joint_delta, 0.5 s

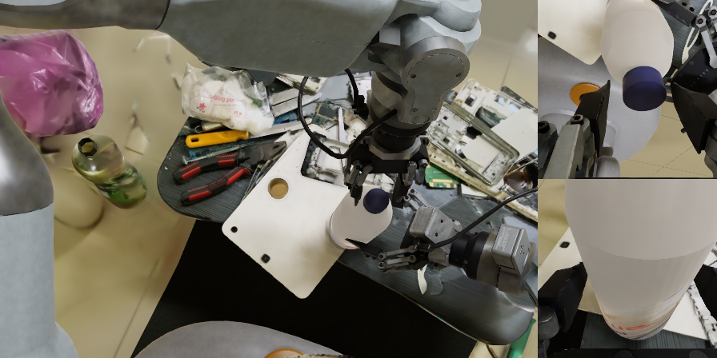R joints -41 34 -16 104 33 -4 -44, 368 -29 389, 12 90 -43, 99 -13 0, 74. L joints 119 78 -84 -92 137 13 -66, 365 -32 503, -28 -9 -96, 33 -95 0, 48. Camera 125 37 1235, 29 10 -95, 31 -95 0

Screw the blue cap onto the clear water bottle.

R499500499501500500498483 L467396501356254064725501
